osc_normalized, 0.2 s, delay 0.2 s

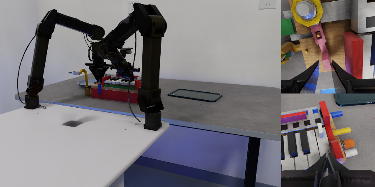R 249 -98 127, 67 -20 -71, -27 -96 1, 0. L 279 112 101, -2 -2 -100, -14 -99 2, 19. Camera -817 -631 371, 88 40 -26, 41 -91 -1

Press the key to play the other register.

[-0.003, 0.002, -0.003, 0.001, 0.013, -0.001, 1.00, 0.002, 0.037, -0.002, 0.000, 0.000, 0.000, 0.57]
